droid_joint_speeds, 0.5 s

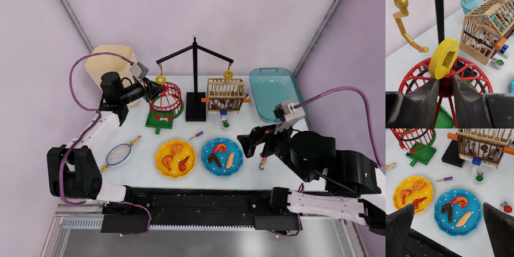R joints 71 43 70 -52 41 24, 155 -153 359, 84 45 -29, 42 -89 -15, 86. L joints -3 85 60 15 47 6, 416 162 283, 64 -77 -9, -77 -64 0, 16. Camera -123 9 849, 51 3 -86, 1 -100 -3

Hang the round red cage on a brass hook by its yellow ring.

[0.00, 0.00, 0.00, 0.00, 0.00, 0.00, 0.00, 0.04, 0.12, 0.09, 0.04, 0.07, 0.02, 1.00]
